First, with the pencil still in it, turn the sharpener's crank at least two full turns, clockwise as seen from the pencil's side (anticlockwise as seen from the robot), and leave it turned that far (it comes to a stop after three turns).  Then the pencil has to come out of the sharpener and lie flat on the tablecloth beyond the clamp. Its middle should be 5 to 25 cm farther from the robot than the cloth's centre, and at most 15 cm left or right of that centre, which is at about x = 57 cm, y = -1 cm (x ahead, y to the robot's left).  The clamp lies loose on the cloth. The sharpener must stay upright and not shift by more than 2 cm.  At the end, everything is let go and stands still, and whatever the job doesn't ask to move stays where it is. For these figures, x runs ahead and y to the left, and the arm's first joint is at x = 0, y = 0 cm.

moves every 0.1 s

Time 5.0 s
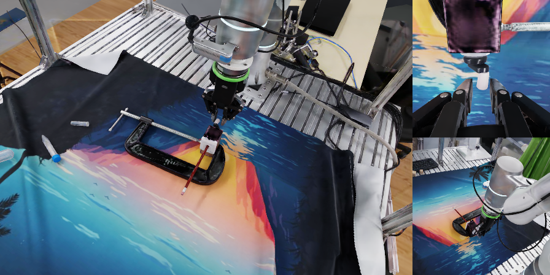C553 R531658385500600500592500462017e554478462

R506494495
R505496495
R504497496
R503498497
R503498498
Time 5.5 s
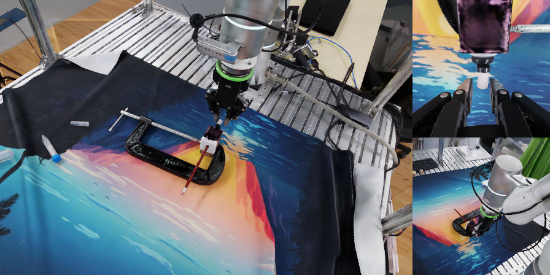C553 R532656383500600500593500462017e555478463

R503499498
R503499498
R502499498
R501499498
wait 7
R504501500
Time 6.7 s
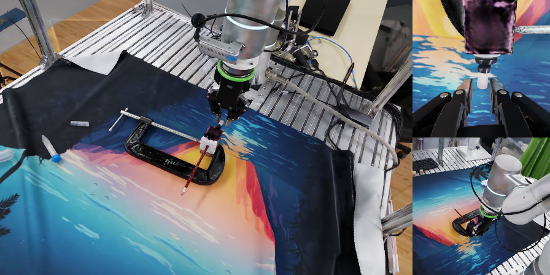C553 R533656383500600499592499462017e555478463

R509502500
R510504499
R509506499
R508508500
R508509500
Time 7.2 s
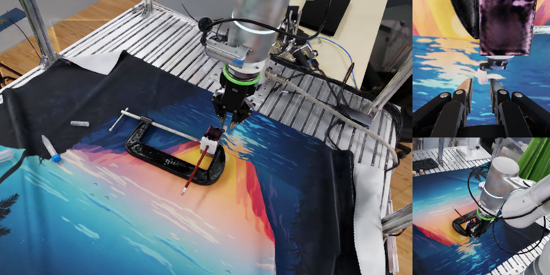C553 R537658381500600499592499461017e554478461

R500507504
R492504507
R489504507
R491504505
R494506505
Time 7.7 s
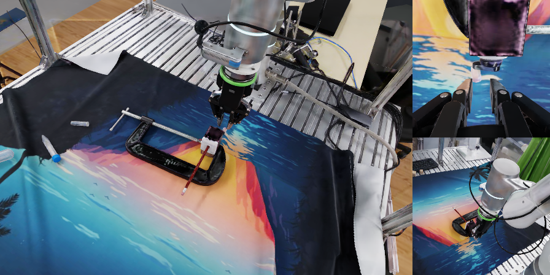C553 R535659382500600499593499462017e553479459

R496507504
R497508505
R498508505
R498508505
R498509505
